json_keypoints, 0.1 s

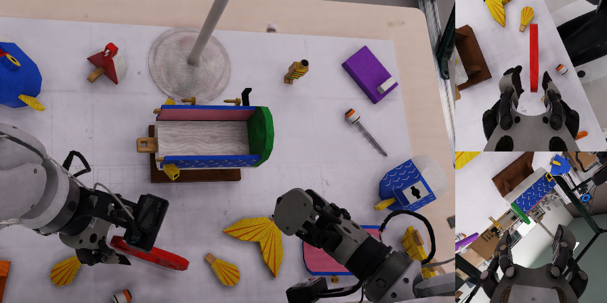R 272 -100 165, 73 57 -38, -22 72 66, 90. L 230 119 47, -27 -65 -71, -92 38 0, 39. Camera 147 199 852, 26 -28 -92, -8 -96 27
{"right": {"points": [184.5, -168.7, 210.8, 283.5, -139.3, 128.7, 259.7, -60.7, 201.2]}, "left": {"points": [262.5, 197.4, 132.5, 203.4, 130.2, 47.3, 257.5, 107.8, 47.5]}}

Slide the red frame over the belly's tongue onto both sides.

{"right": {"points": [184.4, -168.6, 210.9, 283.5, -139.5, 128.6, 259.6, -60.5, 201.5]}, "left": {"points": [259.4, 194.0, 123.4, 199.6, 127.0, 38.4, 254.4, 104.3, 38.5]}}
